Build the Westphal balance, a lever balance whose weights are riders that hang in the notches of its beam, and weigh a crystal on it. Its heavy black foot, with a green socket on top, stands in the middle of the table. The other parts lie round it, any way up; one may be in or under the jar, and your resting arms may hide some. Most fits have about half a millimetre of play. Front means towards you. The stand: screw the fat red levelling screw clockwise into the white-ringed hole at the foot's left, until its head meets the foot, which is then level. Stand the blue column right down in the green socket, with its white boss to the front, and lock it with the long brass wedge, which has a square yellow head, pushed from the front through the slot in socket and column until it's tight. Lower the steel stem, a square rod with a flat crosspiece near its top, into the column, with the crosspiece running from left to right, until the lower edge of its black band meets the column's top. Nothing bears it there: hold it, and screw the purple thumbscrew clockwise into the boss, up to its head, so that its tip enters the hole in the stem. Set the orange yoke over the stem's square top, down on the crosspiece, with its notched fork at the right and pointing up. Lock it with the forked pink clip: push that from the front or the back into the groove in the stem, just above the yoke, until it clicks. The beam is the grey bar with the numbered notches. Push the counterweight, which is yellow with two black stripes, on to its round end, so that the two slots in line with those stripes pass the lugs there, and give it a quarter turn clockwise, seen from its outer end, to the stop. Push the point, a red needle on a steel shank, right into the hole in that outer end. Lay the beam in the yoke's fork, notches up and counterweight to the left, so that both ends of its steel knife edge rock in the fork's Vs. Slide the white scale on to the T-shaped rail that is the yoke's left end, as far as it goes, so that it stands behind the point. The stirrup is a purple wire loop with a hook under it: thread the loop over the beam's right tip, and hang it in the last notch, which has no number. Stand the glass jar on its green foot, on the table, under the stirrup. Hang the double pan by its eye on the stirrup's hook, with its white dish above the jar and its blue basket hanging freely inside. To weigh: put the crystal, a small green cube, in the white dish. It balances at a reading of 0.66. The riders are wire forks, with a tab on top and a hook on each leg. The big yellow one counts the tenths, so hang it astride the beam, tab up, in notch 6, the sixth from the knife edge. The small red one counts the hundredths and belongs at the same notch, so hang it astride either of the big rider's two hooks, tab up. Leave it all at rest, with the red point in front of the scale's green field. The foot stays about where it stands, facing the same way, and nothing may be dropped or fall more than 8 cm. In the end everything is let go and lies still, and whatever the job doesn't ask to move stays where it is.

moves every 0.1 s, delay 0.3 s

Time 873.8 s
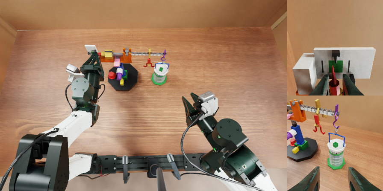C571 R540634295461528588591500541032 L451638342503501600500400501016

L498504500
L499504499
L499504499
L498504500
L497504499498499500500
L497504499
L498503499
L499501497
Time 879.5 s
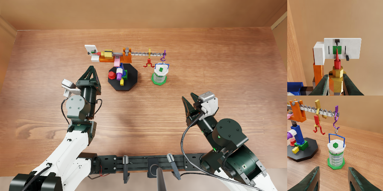C571 R540634295461528588591500541032 L449639326501502600500400502025

L501497492
L502499493
L502500492
L502498492
L501499492
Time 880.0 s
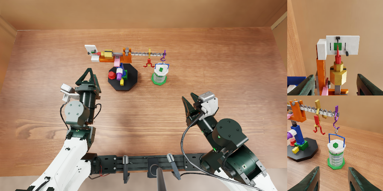C571 R540634295461528588591500541032 L448639322501503600500400503049

L501499492
L501499495
L501499498
hold
hold
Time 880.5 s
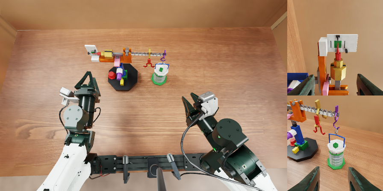C571 R540634295461528588591500541032 L448639318501502600500400502049

hold
hold
hold
hold
hold
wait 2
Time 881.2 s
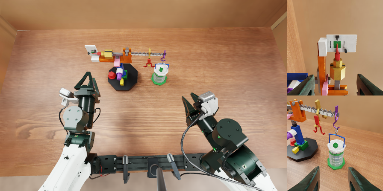C571 R540634295461528588591500541032 L448639318501502600500400502049

hold
hold
hold
hold
hold
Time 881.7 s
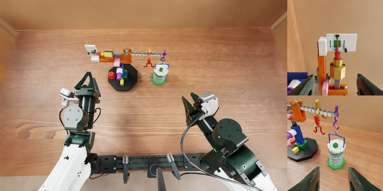C571 R540634295461528588591500541032 L448639318501502600500400502049

done
